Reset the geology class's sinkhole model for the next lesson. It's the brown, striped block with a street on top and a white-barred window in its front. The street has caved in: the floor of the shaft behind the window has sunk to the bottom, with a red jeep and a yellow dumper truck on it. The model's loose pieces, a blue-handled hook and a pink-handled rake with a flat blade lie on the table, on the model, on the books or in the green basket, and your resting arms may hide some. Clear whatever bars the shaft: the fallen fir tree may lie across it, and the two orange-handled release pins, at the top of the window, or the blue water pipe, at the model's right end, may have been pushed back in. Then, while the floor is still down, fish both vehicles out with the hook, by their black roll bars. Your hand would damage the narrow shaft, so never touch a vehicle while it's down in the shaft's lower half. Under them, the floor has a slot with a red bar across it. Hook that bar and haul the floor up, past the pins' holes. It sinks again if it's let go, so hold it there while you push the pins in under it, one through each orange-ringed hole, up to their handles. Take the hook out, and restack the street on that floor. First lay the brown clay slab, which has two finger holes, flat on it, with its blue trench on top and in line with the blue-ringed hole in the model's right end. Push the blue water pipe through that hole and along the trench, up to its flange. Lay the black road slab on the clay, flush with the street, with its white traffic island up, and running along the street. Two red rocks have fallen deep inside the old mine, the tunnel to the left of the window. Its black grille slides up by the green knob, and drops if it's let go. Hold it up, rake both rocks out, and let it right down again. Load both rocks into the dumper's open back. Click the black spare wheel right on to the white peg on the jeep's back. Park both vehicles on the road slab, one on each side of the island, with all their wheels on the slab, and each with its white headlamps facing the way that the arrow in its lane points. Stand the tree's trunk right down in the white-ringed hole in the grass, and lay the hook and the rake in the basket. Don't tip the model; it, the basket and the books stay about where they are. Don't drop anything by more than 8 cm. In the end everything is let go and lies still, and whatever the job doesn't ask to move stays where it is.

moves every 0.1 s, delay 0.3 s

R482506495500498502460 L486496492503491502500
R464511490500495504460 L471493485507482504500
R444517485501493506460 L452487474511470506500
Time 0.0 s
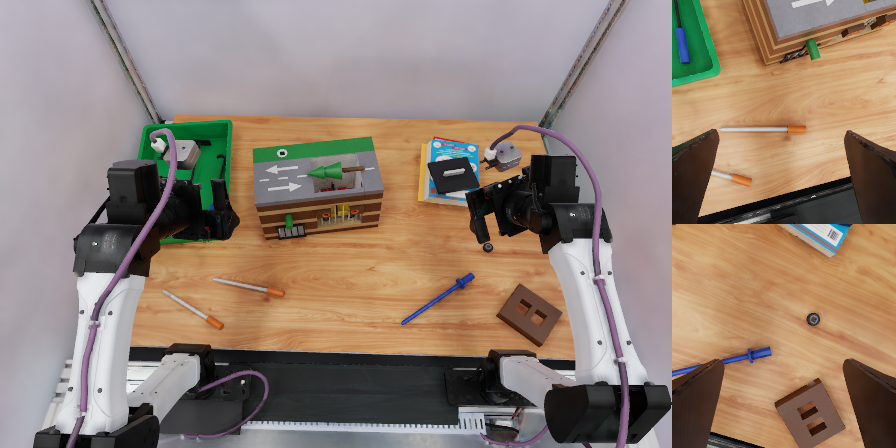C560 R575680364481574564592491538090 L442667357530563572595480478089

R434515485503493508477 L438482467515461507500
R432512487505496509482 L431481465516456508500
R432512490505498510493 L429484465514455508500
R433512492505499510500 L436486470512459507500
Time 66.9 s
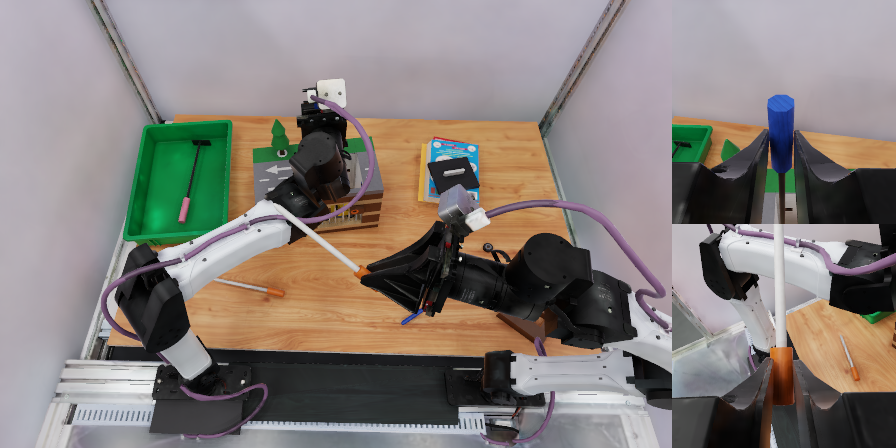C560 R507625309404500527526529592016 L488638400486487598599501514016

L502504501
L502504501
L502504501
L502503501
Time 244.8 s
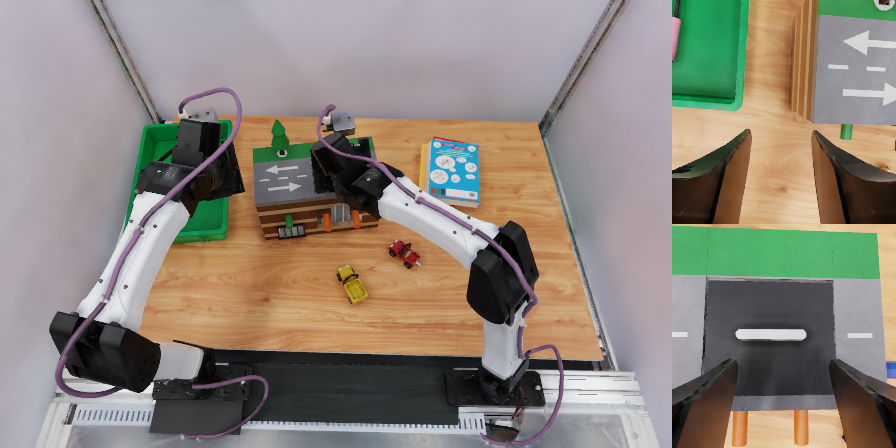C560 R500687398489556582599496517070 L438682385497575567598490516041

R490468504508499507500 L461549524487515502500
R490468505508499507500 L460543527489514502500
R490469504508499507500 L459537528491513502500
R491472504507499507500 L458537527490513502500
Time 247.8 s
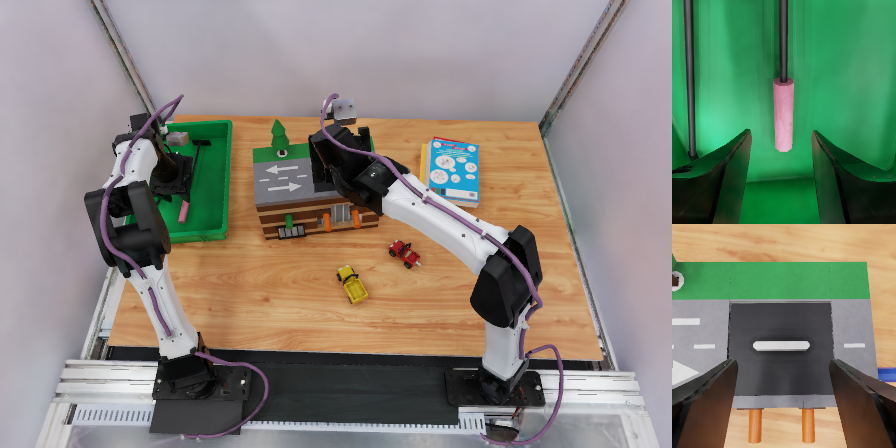C560 R498679399486550585599500516070 L398730406502595530600499496041

L500516504
L501515502
L501515500
L501515500
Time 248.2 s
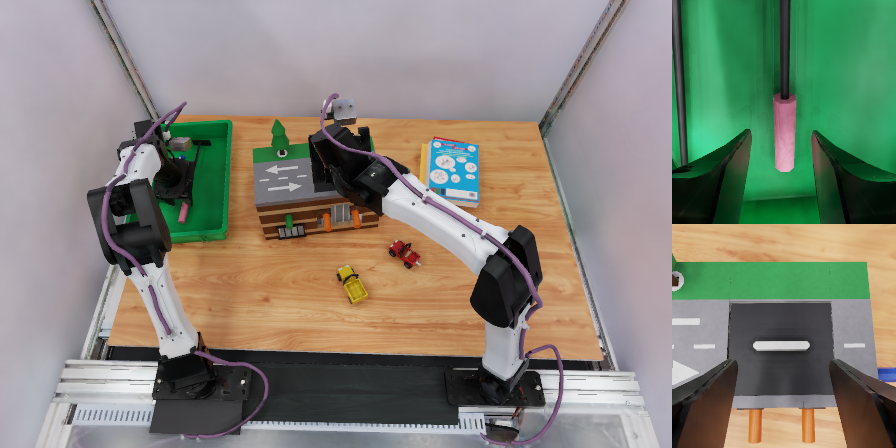C560 R498679399486550585599500516070 L397733407502595532600500496041

L502515499
L501513499
L501508499
L499502501
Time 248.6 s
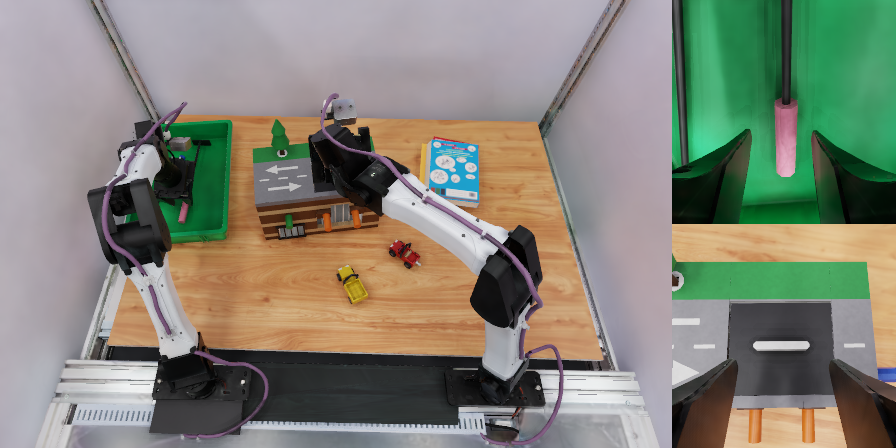C560 R498679399486550585599500516070 L397735407502595532600500496041

L499499502
hold
hold
hold
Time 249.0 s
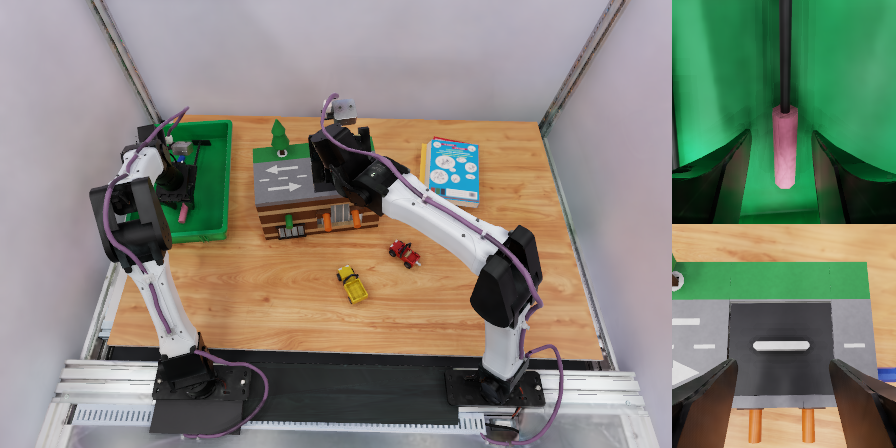C560 R498679399486550585599500516070 L397737407502595530600499496041

L500499500500499500460
L500498500500499500460
L500499500500499500472
L500499500500499500486
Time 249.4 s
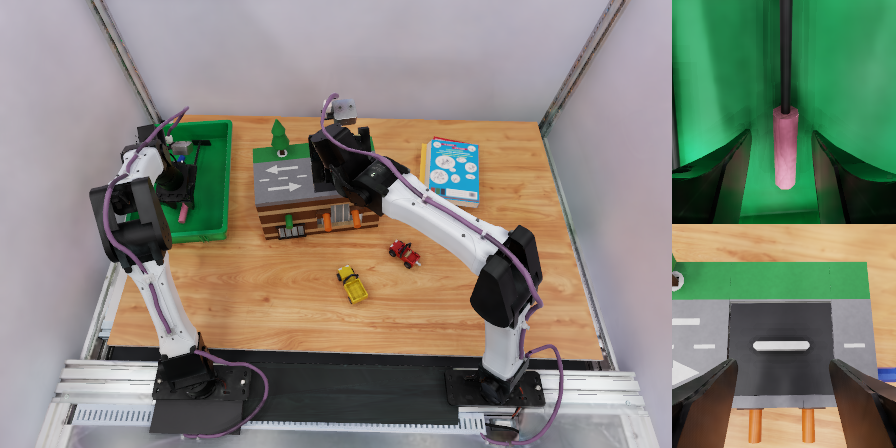C560 R498679399486550585599500516070 L397737407502595531600499496028

L500499500500499501486
L500499500500499501486
hold
hold
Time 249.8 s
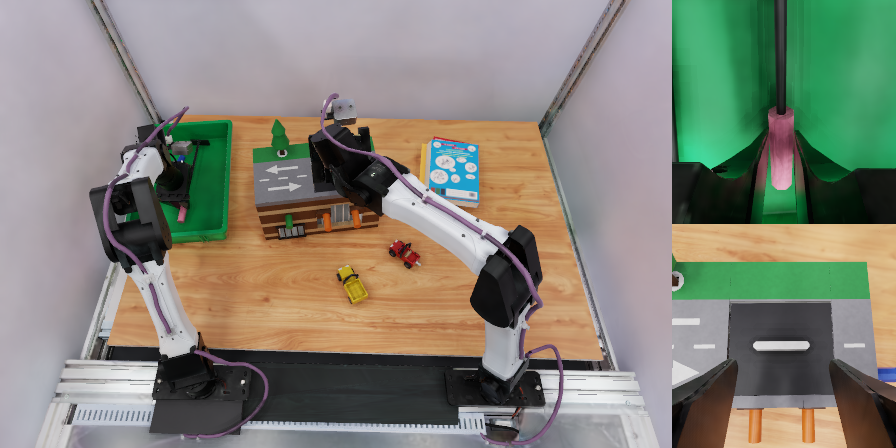C560 R498679399486550585599500516070 L397737407502595531600499497015

hold
hold
hold
hold
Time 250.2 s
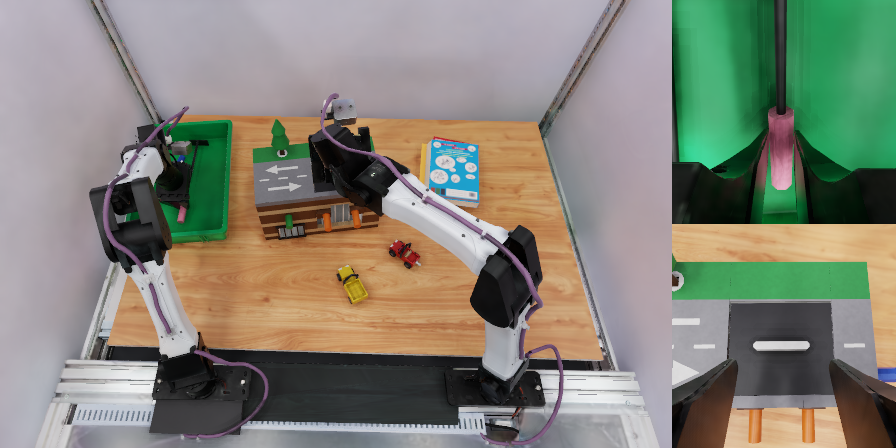C560 R498679399486550585599500516070 L397737407501595530600499498015

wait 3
L500485500
L500471500
L500455499
L500441500
L502436500
L504437496503501501490
L509446491503501501490
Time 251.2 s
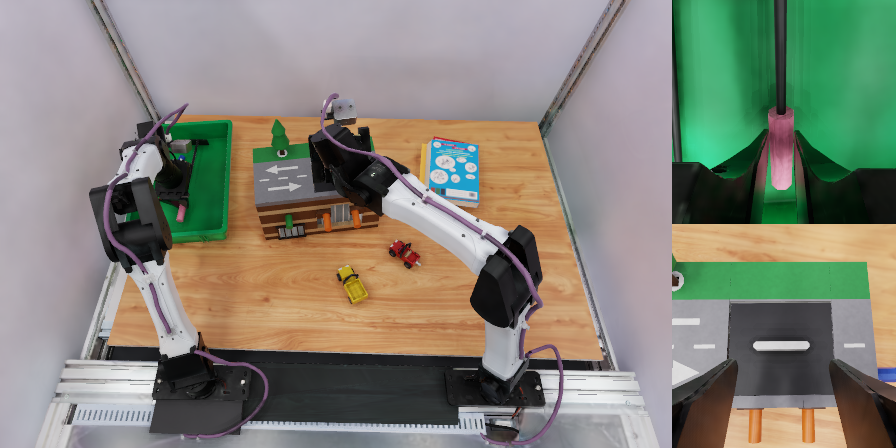C560 R498679399486550585599500516070 L397732407502596528600499497015

L511454488503501501490
L516453485504501501490
L519450483505500501490
L525442474507500502490
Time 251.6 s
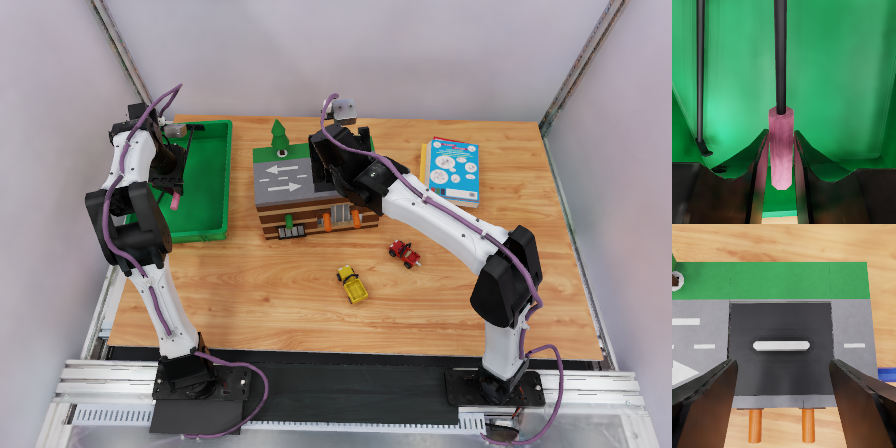C560 R498679399486550585599500516070 L399719406501595530600500496015

L529438466507500502490
L532440456507500502490
L531443452508499501490
L532453445507496501490
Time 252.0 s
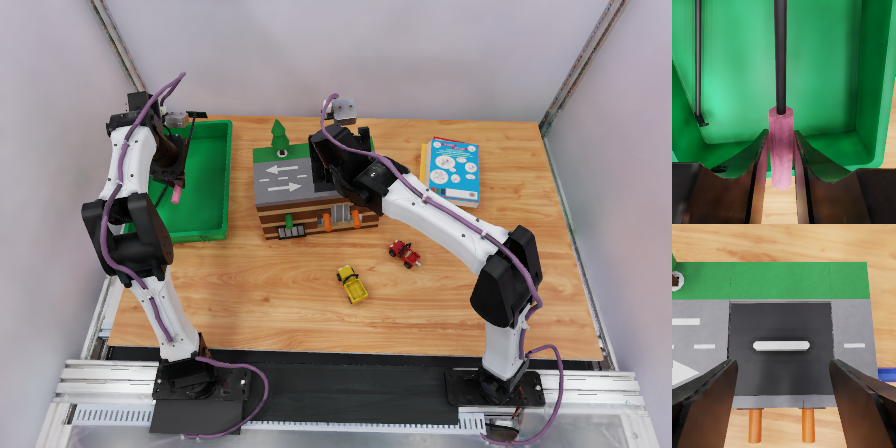C560 R498679399486550585599500516070 L406704401500593537600502495016

L533459443507493500490
L538469443506487500490
L542476444506482499490
L545490448505472498490
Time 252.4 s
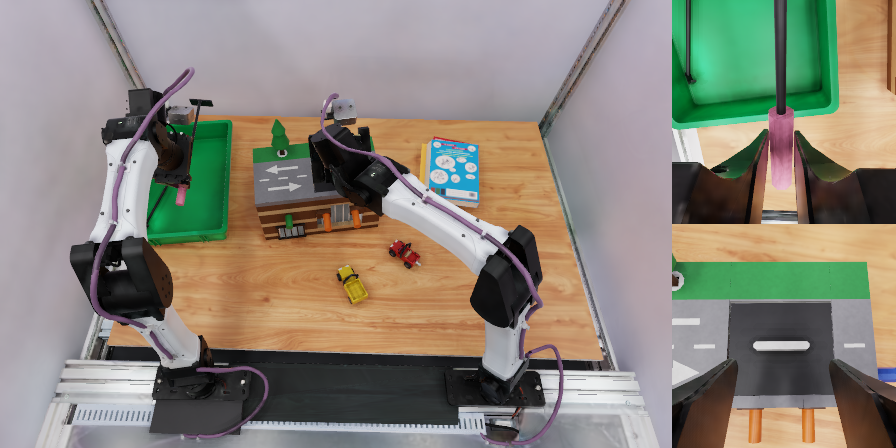C560 R498679399486550585599500516070 L417687387498589546600505495016

L545500452505463496490
L537509458508454494490
L528513463511447492490
L515512467510442491490
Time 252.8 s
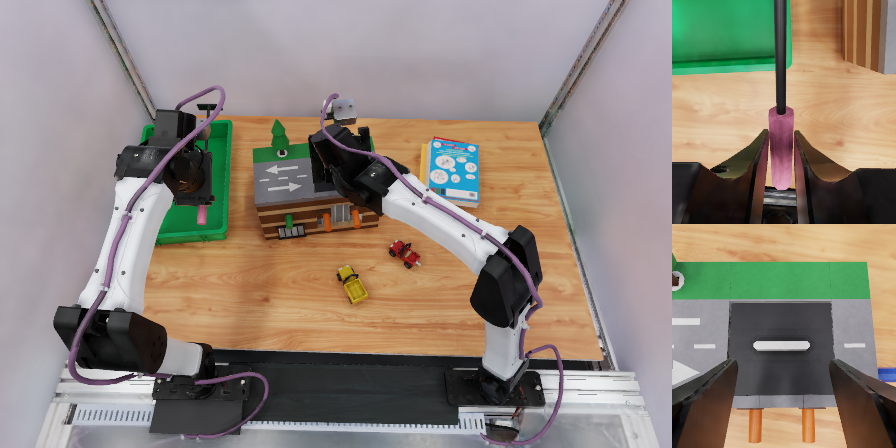C560 R498679399486550585599500516070 L435681370493585552600503508016

L508507469508440489490
L498509469502439489490
L493514466496440489490
L489532465491451492490
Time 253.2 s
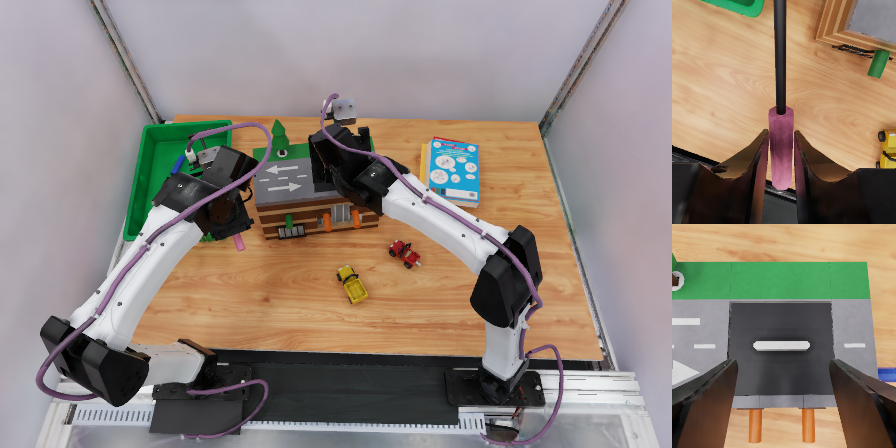C560 R498679399486550585599500516070 L448685359479583551587492549016

L488546464489462493490
L489562464488478495490
L492568467488489495490
L496564473492497494490
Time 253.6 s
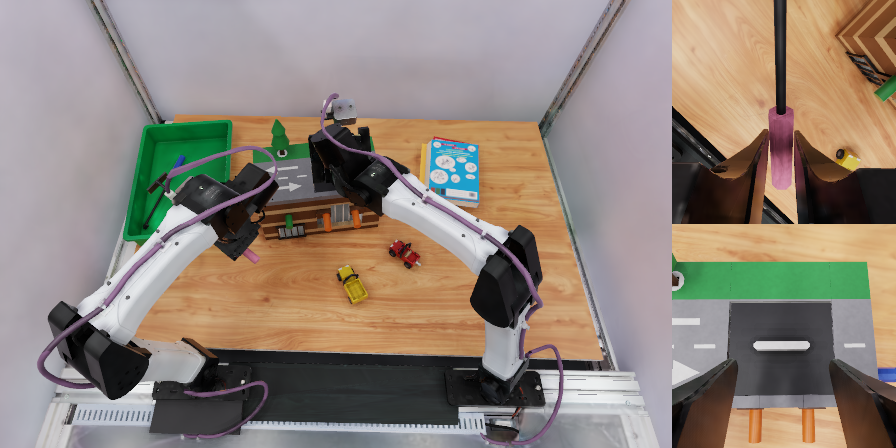C560 R498679399486550585599500516070 L447693350467588533554489584016

L497561478494501493490
L497557479496503493490
L496554479496505493490
L498549486497505495490
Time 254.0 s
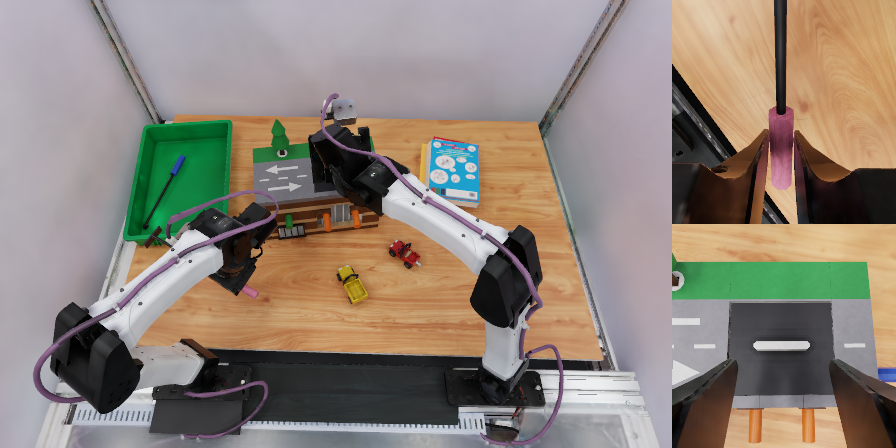C560 R498679399486550585599500516070 L444715338467592519547498588015

L500546493498504496490
L502534500499503497490
L502525503
L501513504
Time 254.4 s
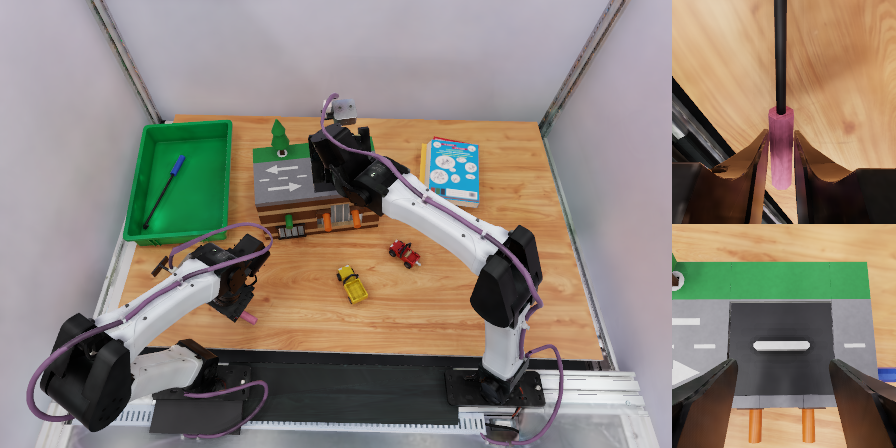C560 R498679399486550585599500516070 L442732331472595516550500587016

L500507502
L497504498
L496504495497501502490
L495504493496501502490
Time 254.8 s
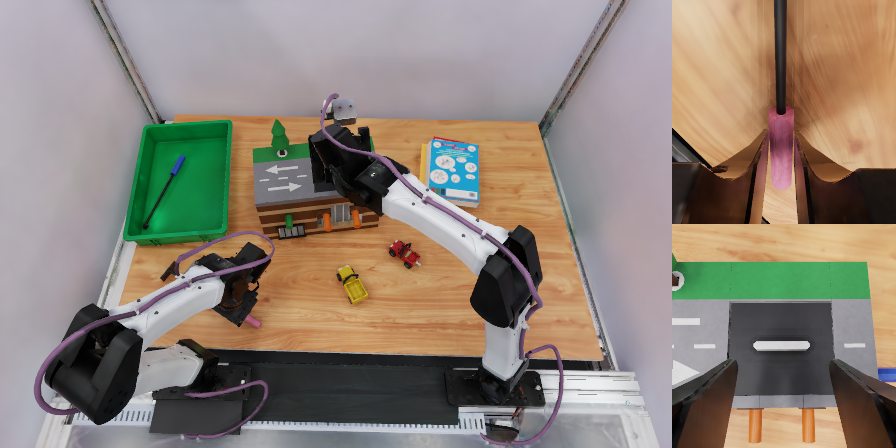C560 R498679399486550585599500516070 L443737333475595519550496586016

L494504492496501502490
L494503493496501502490
L496502495497501502490
L498501497
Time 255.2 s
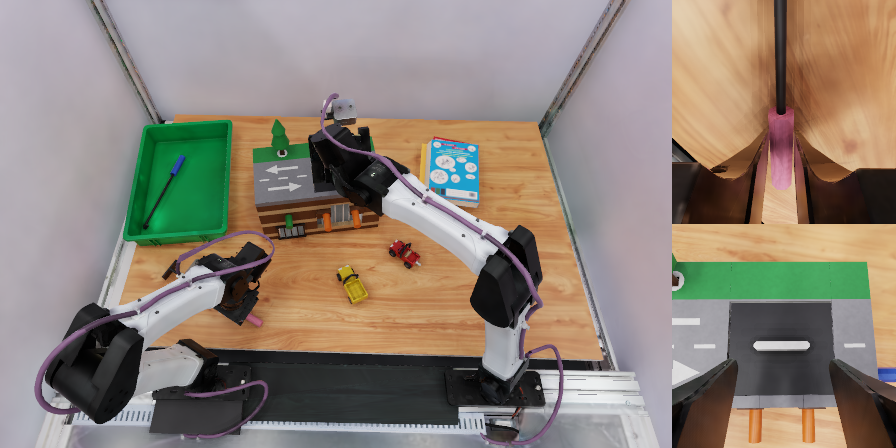C560 R498679399486550585599500516070 L443737333475595519551496586016

L498501497
L498501497
L498500497
L498501497
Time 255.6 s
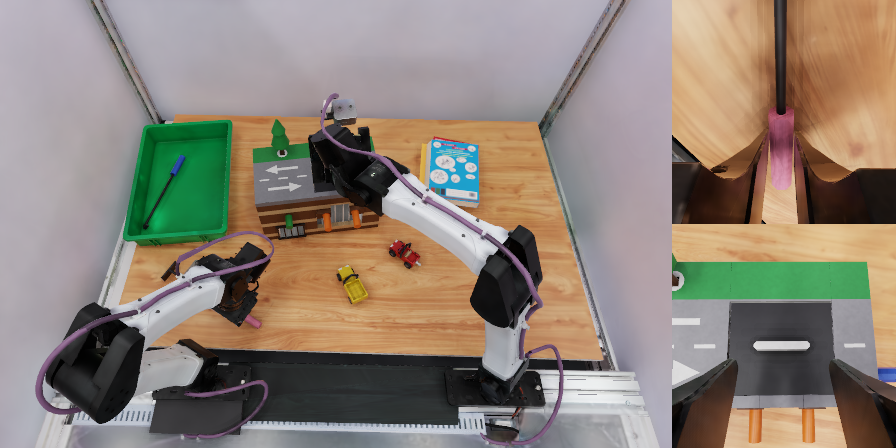C560 R498679399486550585599500516070 L443738333475595518551497586016

L498501497
L498501497
L498501497
L498501497
L498501497
R500499500501500500472 L498501497498500501516
R500499500501500500472 L498500497498500501516
R500500500500500500481 L498501497498500501515
L499500498
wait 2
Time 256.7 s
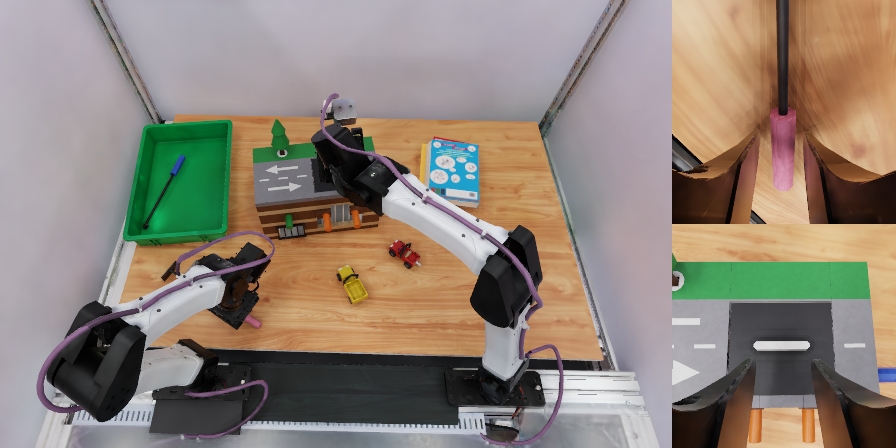C560 R498679399486550585599500516043 L443738332474595517551498586030

hold
hold
hold
R489498493505497501500 L503488499
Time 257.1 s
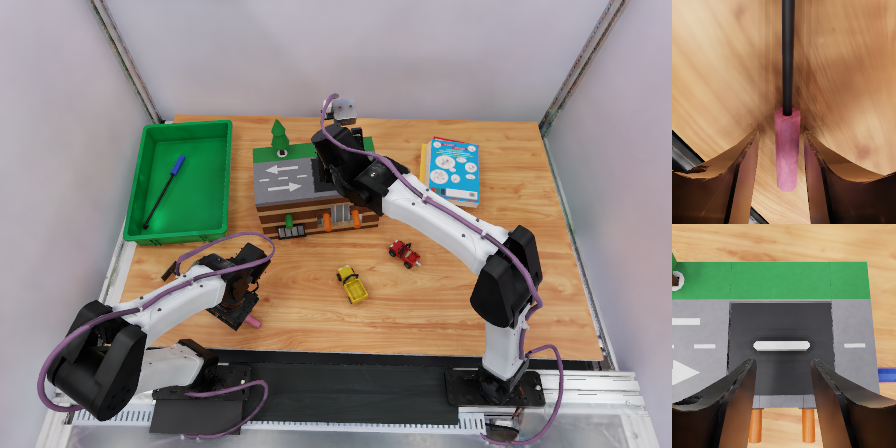C560 R498679399486550585599500516043 L442738332474595516551499586030

R477496485509495501500 L505477498
R466496467514492503500 L508462497
R463494454518491504500 L513450499
R467494447520490506500 L506446507507493495500
R470492449522490508500 L495448514510486492500
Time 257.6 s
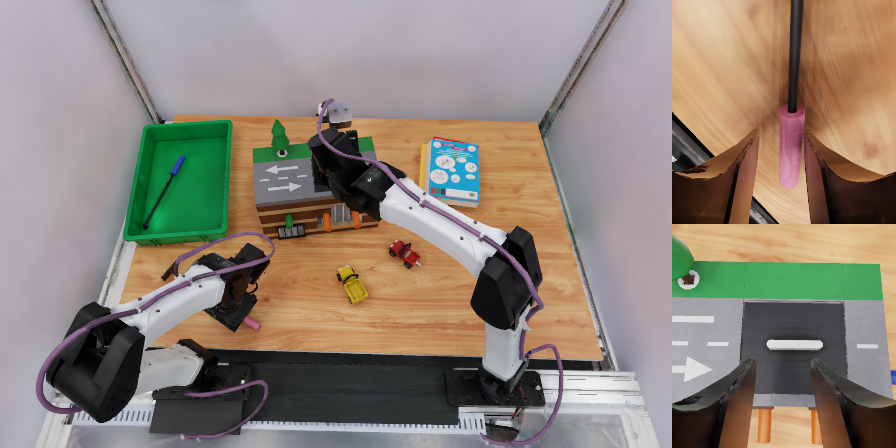C560 R491679394480546586597501522043 L442735330473595515551501586030

R476500453520489508500 L478451523517478488500
R478510455518488507500 L467452531522473486500
R483523457514486505500 L460452531527474489500
R486531458511485503500 L458449530530477492500
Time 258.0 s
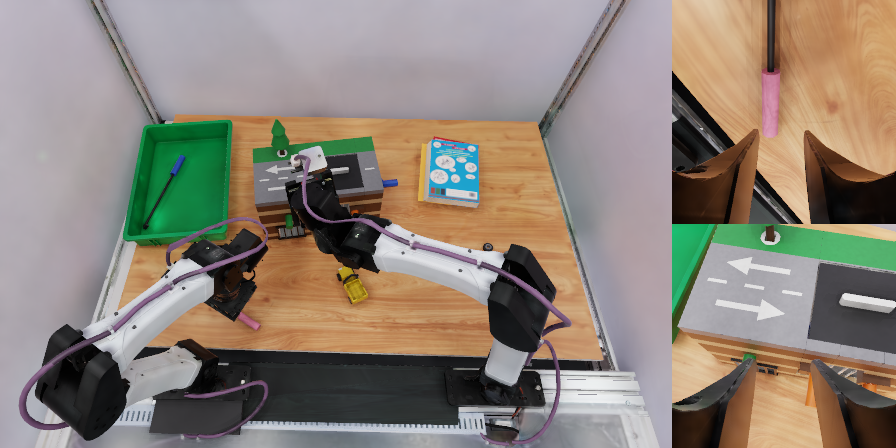C560 R479683374463531588592500539043 L442720335478595522542489590030

R495536459508483501500 L456447524531480497500
R500537458506481501500 L454443522533480501500
R503539455504478500500 L453440515534481506500
R502539452503477501500 L453437509534481510500
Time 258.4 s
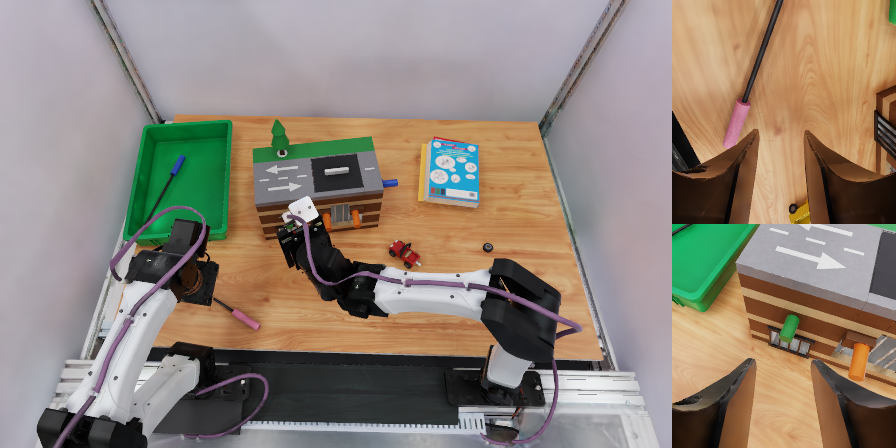C560 R475695360450524583585495553043 L427708340476590537508464593030

R491537450501476501500 L454434500532482514500
R481537449500476502500 L454432493531481518500
R463534453497478502500 L460432488528483521500
R454539456495481500500 L466434484525484522500
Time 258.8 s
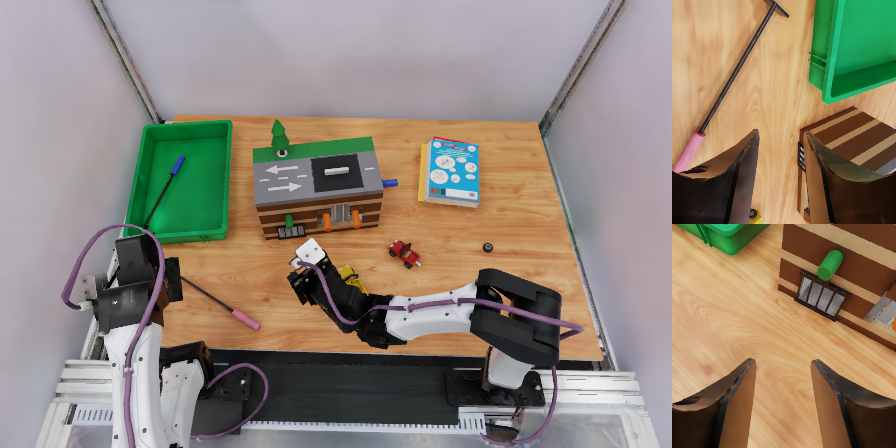C560 R477710345435526571572492569043 L411694339459575552487439578030

R452537462494484499500 L476441487520489521500
R449525467494488502500 L482447490516491519500
R459516474495491504500 L490458498512497515500
R470514479495494503500 L495465504510501512500
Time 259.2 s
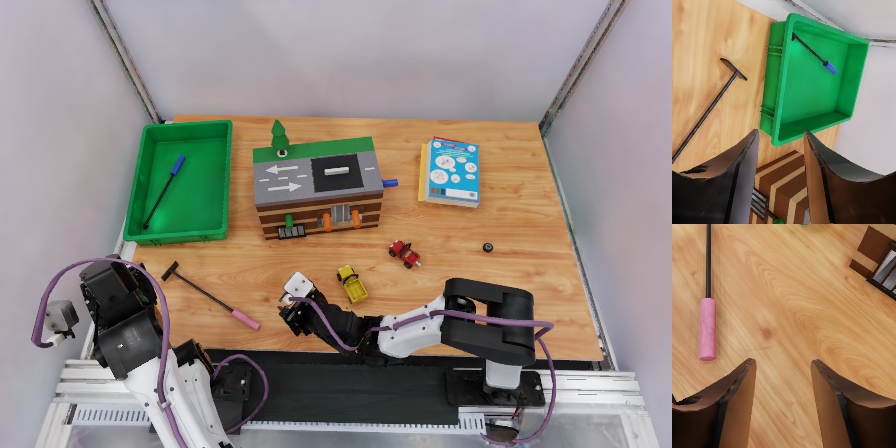C560 R466721332422529556556493582043 L399682331435556551481423561030

R485512487496496501500 L495470505509501510500
R492509494497498501500 L496471505508501509500
R497507497 L497472506508501509500
R498507498 L497472506508502509500
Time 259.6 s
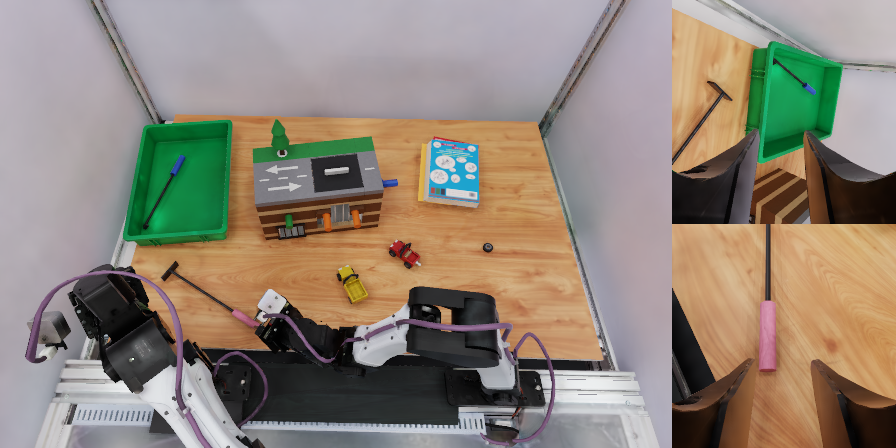C560 R455725325417528549550498586043 L398678330431551551484420558030

R498507498 L497474505508501508500
R498507498 L495480502507499506500
R498506498 L497488502504500503500
R498504499 L500495503
